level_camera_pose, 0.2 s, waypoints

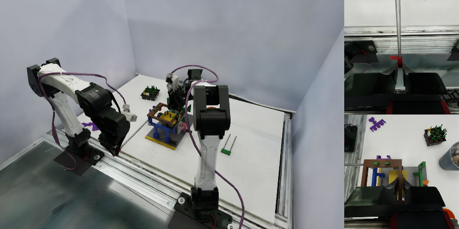R -16 539 728, -76 50 41, 48 1 88, 11. L -228 553 452, 13 96 23, 88 0 -48, 14. Camera 692, -1 63 77, 100 1 0
R496635432424550541548501588011 L443638363513596523588500452014

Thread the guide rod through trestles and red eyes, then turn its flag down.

R496635432424550541548501588000 L444638364513597523588500452000
